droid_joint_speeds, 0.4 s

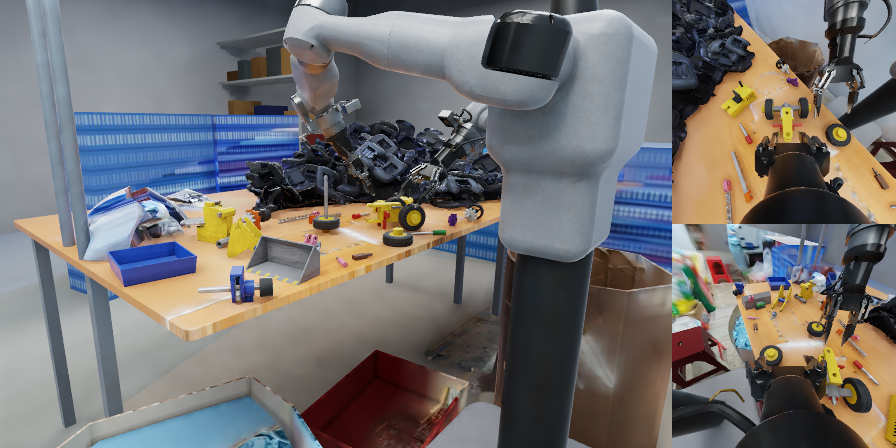R joints -149 -12 101 133 66 -31 -9, 367 -68 98, 34 62 -71, 91 -41 7, 86. L joints 138 77 -95 -63 -55 3 71, 504 -83 109, -27 -44 -85, -85 53 0, 43. Camera -249 853 295, 67 -71 -23, -73 -68 0

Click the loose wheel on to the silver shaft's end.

[0.14, -0.21, -0.40, -0.12, -0.11, 0.22, -0.06, 0.00, 0.00, -0.01, 0.00, 0.00, 0.00, 0.00, 0.00, 0.50]
